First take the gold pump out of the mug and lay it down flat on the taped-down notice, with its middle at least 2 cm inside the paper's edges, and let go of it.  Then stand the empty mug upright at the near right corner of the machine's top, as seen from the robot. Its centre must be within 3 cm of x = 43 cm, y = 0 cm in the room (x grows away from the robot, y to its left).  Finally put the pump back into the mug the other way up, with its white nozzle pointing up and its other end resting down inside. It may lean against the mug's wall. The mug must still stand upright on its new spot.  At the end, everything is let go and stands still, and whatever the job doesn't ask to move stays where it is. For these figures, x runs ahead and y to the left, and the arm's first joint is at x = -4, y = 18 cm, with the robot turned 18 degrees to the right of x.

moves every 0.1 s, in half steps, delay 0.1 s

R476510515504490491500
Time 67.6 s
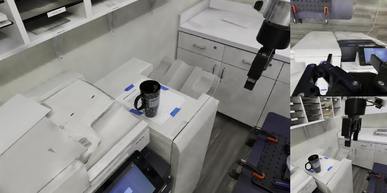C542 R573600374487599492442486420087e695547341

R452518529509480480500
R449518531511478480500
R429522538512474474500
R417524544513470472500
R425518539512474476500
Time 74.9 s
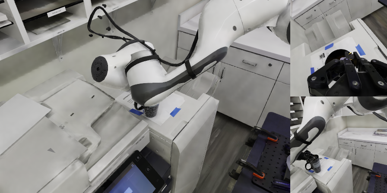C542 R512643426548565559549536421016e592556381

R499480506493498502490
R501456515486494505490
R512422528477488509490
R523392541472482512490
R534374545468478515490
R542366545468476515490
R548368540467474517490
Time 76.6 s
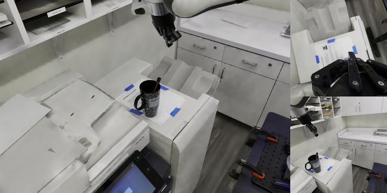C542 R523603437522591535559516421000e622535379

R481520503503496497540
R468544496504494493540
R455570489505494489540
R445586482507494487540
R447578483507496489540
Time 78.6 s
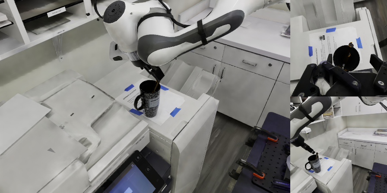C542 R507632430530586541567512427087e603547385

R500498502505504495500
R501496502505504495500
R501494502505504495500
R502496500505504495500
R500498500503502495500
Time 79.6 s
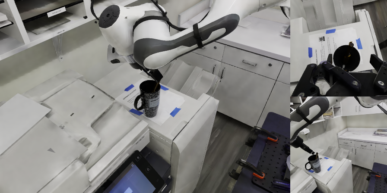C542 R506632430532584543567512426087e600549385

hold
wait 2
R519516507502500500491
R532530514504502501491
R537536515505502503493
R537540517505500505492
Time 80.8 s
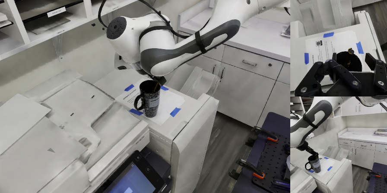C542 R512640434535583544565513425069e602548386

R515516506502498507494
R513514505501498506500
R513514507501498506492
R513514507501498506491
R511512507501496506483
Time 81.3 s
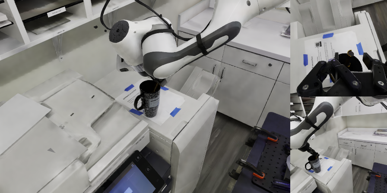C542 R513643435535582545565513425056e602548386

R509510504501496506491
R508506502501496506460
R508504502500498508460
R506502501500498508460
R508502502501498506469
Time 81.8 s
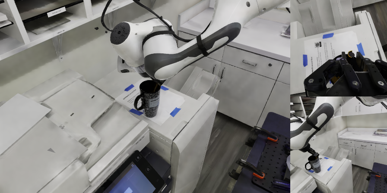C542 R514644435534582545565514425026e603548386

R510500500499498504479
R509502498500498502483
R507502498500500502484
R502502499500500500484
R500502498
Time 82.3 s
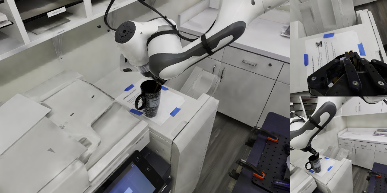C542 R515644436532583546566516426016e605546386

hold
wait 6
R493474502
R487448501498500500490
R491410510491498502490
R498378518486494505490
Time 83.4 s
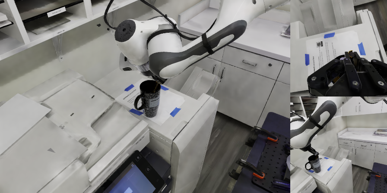C542 R514641436531583546565517426016e606545385

R515362530475488508490
R532358539470486511490
R544370548464482512490
R547384553459478515490
R543406552457476516490
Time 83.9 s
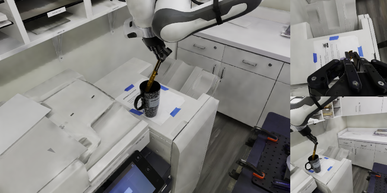C542 R517619443523591536569511428016e615540385

R534422554456474518490
R516450535470480515490
R502472517481486510490
R490488498490490506490
R483494486493492504490
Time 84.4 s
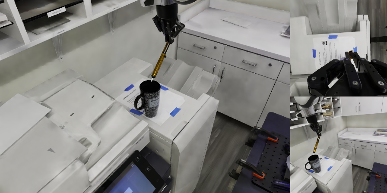C542 R524608453514597520574504433016e622537386

R485494486495492505490
R486494490495494505490
R489494495497496503490
R492492500
R495494503
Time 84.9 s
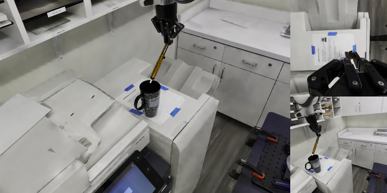C542 R523608451512598518576503435016e622537386

R497498503
hold
hold
hold
hold
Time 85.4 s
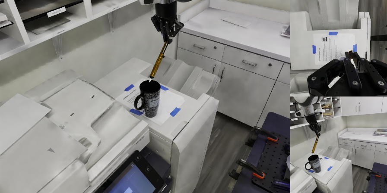C542 R522607451511598518576503435016e622537386

hold
R507506506486492507490
R514508512474486512490
R528518519463482518490
R539524524458480519490
R549538518458478521490
R553552509458476521490
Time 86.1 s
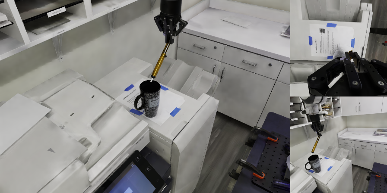C542 R525609453502600499582498442016e624537388

R556568499460476521490
R558578491460478519490
R546568491470482515490
R540572489474484512490
R534578488474484512490
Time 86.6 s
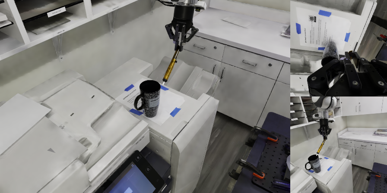C542 R535621455491596474589496454016e627537393

R534586486474484514490
R531596491474486512490
R526602496474486512490
R521604497475488510490
R512576495482490508490
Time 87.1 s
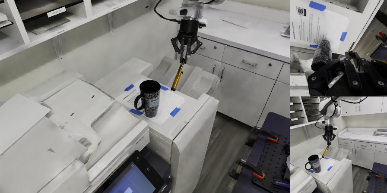C542 R540636455487590459593496463016e627540399

R500576498484492508490
R493576502484492508490
R488584505483490510490
R488566507486492507490
R481570512486492507490
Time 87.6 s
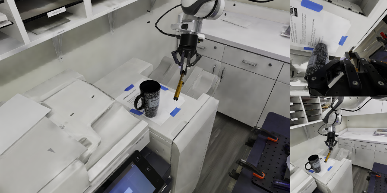C542 R541651455486585449595497468016e623546407

R471572516486494507490
R467580519485492509490
R470564515488494507490
R467568517488494507490
R463566518488496505490
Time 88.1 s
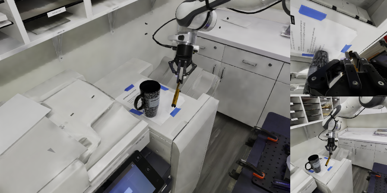C542 R539665458485581444596498472016e619555416

R461564517488496505490
R464554514490496506490
R467548510490496506490
R471538507493496504490
R474530506493496502490
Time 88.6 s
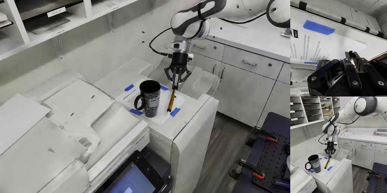C542 R534677461484579440596499473016e615565423

R477524503493496502490
R482516500493496502490
R486514499493494502490
R491512496494494501490
R493512496494494501490
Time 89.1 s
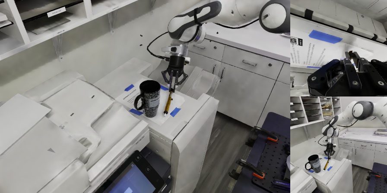C542 R531682463483578439596500473016e613571426

R494512492494496501490
R496508491494496501490
R498504491496496499490
R498498491496496499526
R498494491496496499526
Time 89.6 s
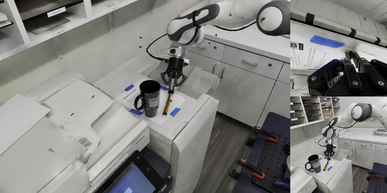C542 R530684463483577439596500473016e612573427

R500494492496496499525
R500494492496496499517
R502496490496496499508
R506498493
R505498497
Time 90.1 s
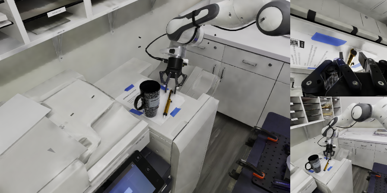C542 R530684462483577438597500474042e612573427

R506500501
R503498503
hold
hold
hold
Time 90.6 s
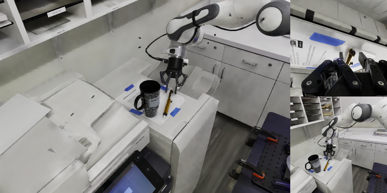C542 R530684462484576437597500475042e612574428

hold
R490466491505500497500
R481434485511500497500
R469396474516498494500
R463368464520498493500
R460356453523498491500
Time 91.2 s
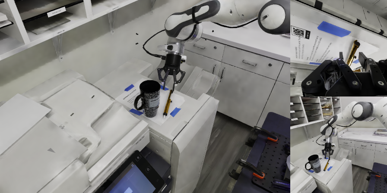C542 R526676461484578440597501476042e612571425

R461356447525500490500
R465364442528500488500
R467372441528500488500
R464380438530500489500
R458386436532500487500
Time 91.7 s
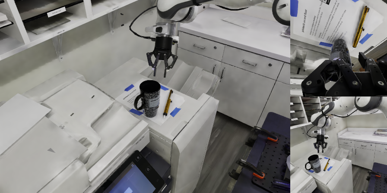C542 R514650453489587452598500478042e611558413

R456408436536500486500
R452428437540500487500
R462454452533502490500
R459484459537502491500
R458506469539502493500
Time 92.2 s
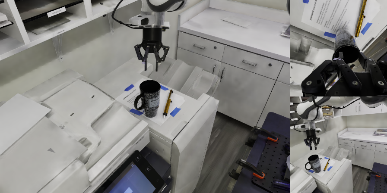C542 R505635441498596471598496480042e609551402

R464516479534502496500
R468522480530502497500
R475522484525502500500
R480524491520504501500
R482522491516504502500
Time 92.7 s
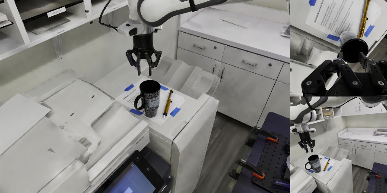C542 R499636436503599488598495481042e605550396

R483520494514504501500
R483518494514502501500
R483518494514502503500
R481518493514502503500
R481516493512502503500
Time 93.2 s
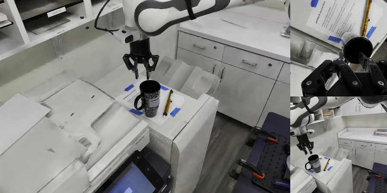C542 R497639434505600495598494480042e604550395

R486512497509502504500
R490510500507502504500
R491506502505502505500
R493506504505504505500
R493506502505504505500
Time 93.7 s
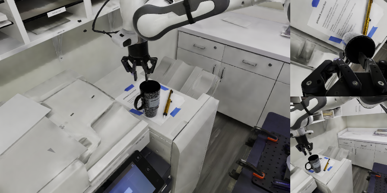C542 R496640433506600498598494480042e603551394

R491504502505502505500
R494504499
hold
hold
R506496499
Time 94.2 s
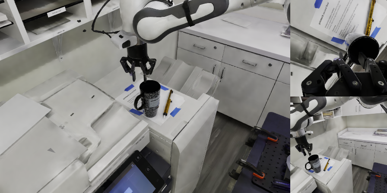C542 R494642433504600500598496480042e602551393

R506494499
R506494499
R504496499
hold
hold
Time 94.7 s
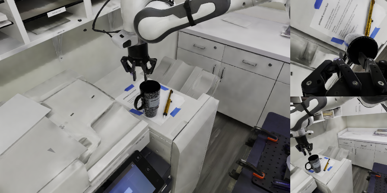C542 R495641433504600500598496479042e603550393

hold
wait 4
R498528501
R498556501
R500568502
R498570501
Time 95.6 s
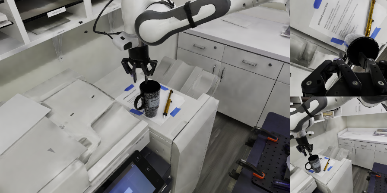C542 R495643433503600500598497479042e603550393

R497558503
R495542503
R495526503
R495514503
R495508505500500500460
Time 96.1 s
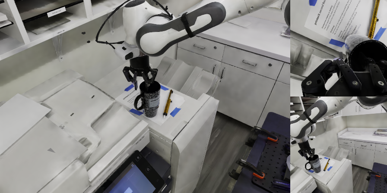C542 R496653433504600499598496479042e601552394

R495506505500500500460
R495506505500500500461
R493506502500500500471
R493504502500500500480
R496504501500500500490
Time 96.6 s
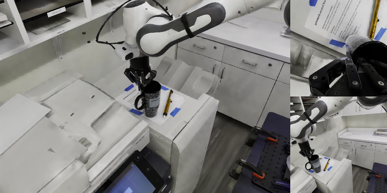C542 R496653434503600499598497479010e601552394

R496502501500500498493
R496502501500500498493
R496502501500500498493
hold
hold
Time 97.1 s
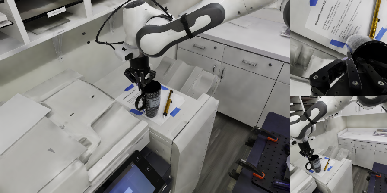C542 R495653434503600500598497479007e601552394

hold
hold
R500482500
R500464500
R500438500
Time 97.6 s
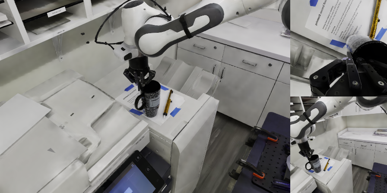C542 R495653434504600500598496479007e601553395

R505412497
R507418496
R510434492
R515452489
R519466488
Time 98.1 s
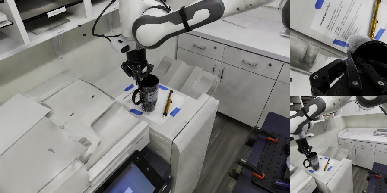C542 R493646435503600500598497479007e601553394

R519470488
R517470490
R515476491
R510486492
R508498494
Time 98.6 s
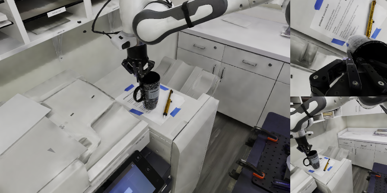C542 R494642434504600500598496479007e602551394

R506506493
R503510497
R498508500
R495502503
R493500504
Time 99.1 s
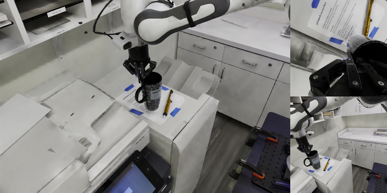C542 R496642433505600499598495479007e603550393

R492498506
R492498506
R492498506
R495500505
R495500503
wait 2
